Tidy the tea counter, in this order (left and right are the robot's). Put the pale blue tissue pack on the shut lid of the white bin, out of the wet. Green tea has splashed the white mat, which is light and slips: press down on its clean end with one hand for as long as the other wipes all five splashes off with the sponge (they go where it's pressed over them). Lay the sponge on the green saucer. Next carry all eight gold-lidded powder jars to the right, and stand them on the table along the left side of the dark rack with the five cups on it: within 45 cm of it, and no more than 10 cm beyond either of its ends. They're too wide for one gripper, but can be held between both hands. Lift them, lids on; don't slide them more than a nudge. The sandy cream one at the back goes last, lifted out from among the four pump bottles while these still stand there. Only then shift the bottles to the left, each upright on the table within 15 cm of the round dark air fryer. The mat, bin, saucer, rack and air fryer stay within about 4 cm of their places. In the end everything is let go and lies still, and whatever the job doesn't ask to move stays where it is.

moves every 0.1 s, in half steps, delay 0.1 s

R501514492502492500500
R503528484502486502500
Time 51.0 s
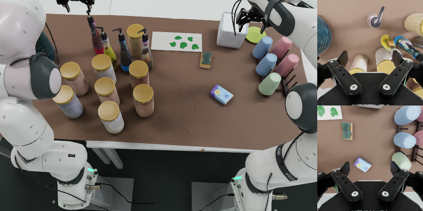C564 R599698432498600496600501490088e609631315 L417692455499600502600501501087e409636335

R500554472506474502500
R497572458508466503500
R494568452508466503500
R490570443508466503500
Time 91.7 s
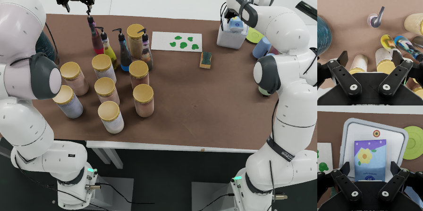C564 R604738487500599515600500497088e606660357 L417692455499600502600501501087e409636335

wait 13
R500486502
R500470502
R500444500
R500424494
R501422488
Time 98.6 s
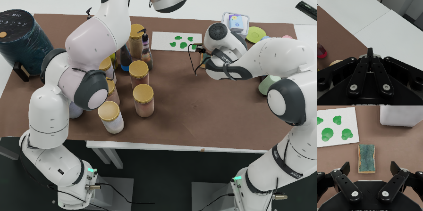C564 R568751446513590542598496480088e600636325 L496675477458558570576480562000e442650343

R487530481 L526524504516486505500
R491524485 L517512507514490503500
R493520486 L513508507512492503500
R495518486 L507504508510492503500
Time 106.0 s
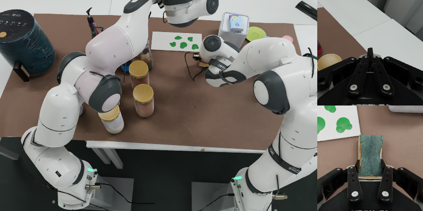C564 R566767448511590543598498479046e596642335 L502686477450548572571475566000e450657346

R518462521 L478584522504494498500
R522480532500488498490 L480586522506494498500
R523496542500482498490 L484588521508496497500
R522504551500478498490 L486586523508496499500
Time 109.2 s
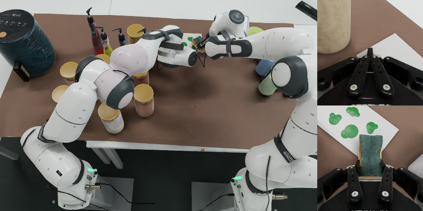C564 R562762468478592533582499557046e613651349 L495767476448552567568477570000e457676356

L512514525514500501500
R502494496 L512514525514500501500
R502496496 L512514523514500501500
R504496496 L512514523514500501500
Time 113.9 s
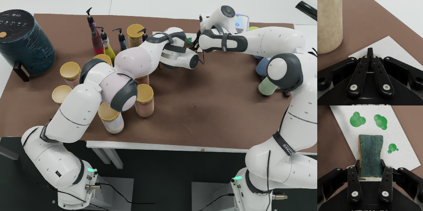C564 R548769474468592521547496588046e616665361 L497767480447546571568473568000e459680357

R447520518495460508490 L500524496
R445522518497462508490 L500524496
R443520518496462506490 L500524496
R441520518496462506490 L500524496
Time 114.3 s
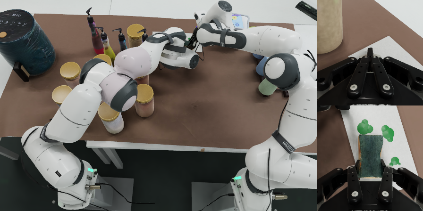C564 R543769476465592515532497595046e615671365 L497767480447546571568473568000e459680357

R441520518496460506490 L500524496
R441520518496460506490 L500524496
R443520518496462506490 L500524496
R443520518496462506490 L500524496
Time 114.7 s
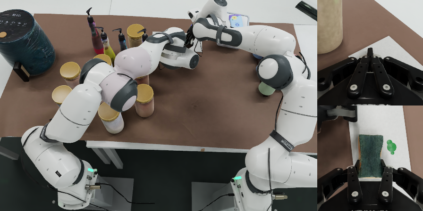C564 R537769478464593508515497599046e612678368 L497767480447546571568473568000e459680357

R447520516497466508490 L500524496
R451520516497468508490 L500524496
R463522513497478508490 L500524496
R473522510497484508490 L500524496
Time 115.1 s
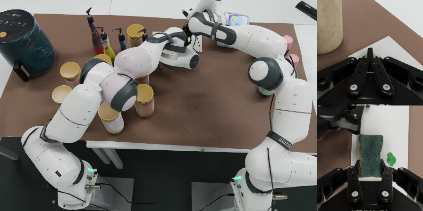C564 R532769479463593502501498600046e606685371 L497767480447546571568473568000e459680357

R481502507497492508490 L500524496
R486486505499494508490 L500524496
R488482505499494508490 L500524496
R491476513499504508490 L500524496
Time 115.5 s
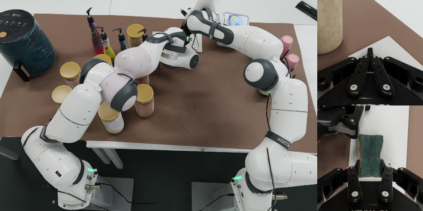C564 R530769480463593501499498600046e604688372 L497767480447546571568473568000e459680357

R492470521499512510490 L500524496
R492468525499518510490 L500524496
R492470523499514510490 L500524496
R492476523501514510490 L500524496
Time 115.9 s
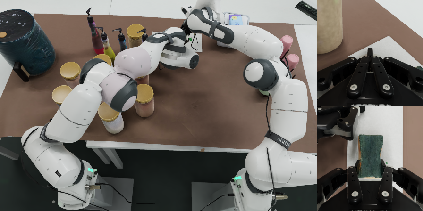C564 R530768482462592503505499600046e604689372 L497767480447546571568473568000e459680357

R490480525501516510490 L500524496
R492482527501518510490 L500524496
R492486527501520510490 L500524496
R492486527501520510490 L500524496
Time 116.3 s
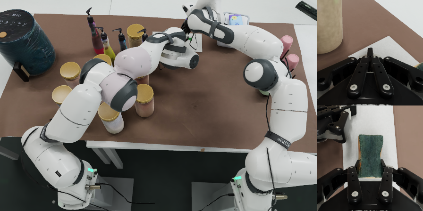C564 R530767485461592507513498599046e604689372 L497767480447546571568473568000e459680357

R492486521501514510490 L500524496
R491486513501508510490 L500524496
R490484507499504508490 L500524496
R490484505499502508490 L500524496
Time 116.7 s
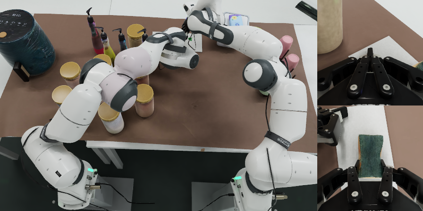C564 R531767487461591510520498598046e604689372 L497767480447546571568473568000e459680357

R490484505499500508490 L500524496
R492484505499500508490 L500524496
R492484505499500508490 L500524496
R492486503499498508490 L500524496
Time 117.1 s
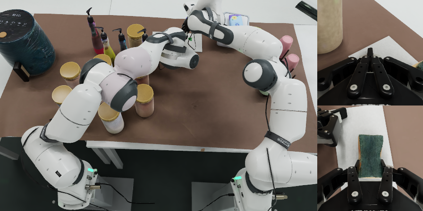C564 R530766488460591511522498598046e604689372 L497767480447546571568473568000e459680357

R492492501 L500524496
R494496498 L500524496
R496500496 L500524496
R500502496 L500524496
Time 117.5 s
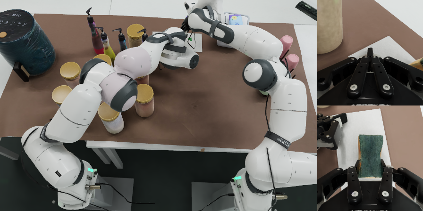C564 R529765488458590511522499598046e604689372 L497767480447546571568473568000e459680357

L500524496
L500524496
L500524496
L500524496
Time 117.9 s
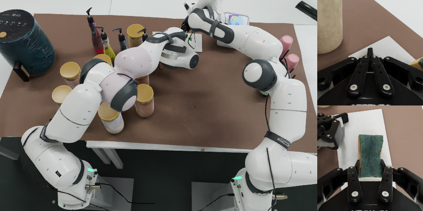C564 R529765488457590510520499598046e603690372 L497767480447546571568473568000e459680357

L500524496
R502504506500506498490 L500524496
R505508512500510496490 L500524496
R507520518500514494490 L500524496
R508532523497518492490 L500524496
R505540520499516492490 L500524496
R501542516500512494490 L500524496
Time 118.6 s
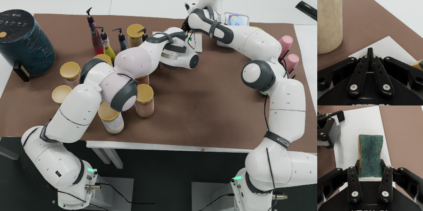C564 R530767489458590510524500597046e603691372 L497767480447546571568473568000e459680357

R499530512502508496490 L500524496
R501522510502508496490 L500524496
R503522508502508494490 L500524496
R502522506502506494490 L500524496
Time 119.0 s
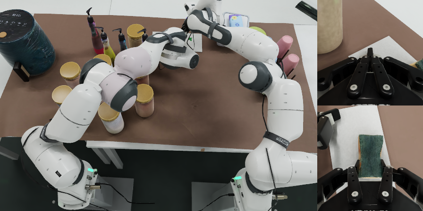C564 R530769490459590511526500597046e601694373 L497767480447546571568473568000e459680357

R512522503502512494490 L500524496
R524522502502518494490 L500524496
R536522497502522494490 L500524496
R547522488502524494490 L500524496
R561522481499526492490 L500524496
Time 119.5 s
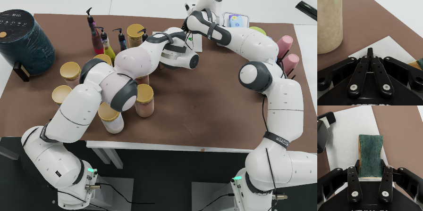C564 R530769492458590514533500595046e602693373 L497767480447546571568473568000e459680357

R572522475499526492490 L500524496
R580524468497526490490 L500524496
R583524462495526490490 L500524496
R583524458493524488490 L500524496
